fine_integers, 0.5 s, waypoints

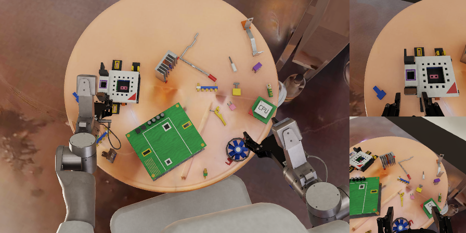R 259 -233 234, 80 12 -59, 16 -99 1, 70. L 498 130 83, 66 -25 -71, -36 -93 0, 38. Camera 113 32 1304, 22 -7 -97, -30 -95 0
25940,-23304,23364,-27352,-2204,-13872,7020,49833,12982,8254,27338,-5139,11335,3755

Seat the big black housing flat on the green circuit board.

25940,-23304,23364,-27352,-2204,-13872,7020,51157,12418,6879,27345,-5129,11354,3681
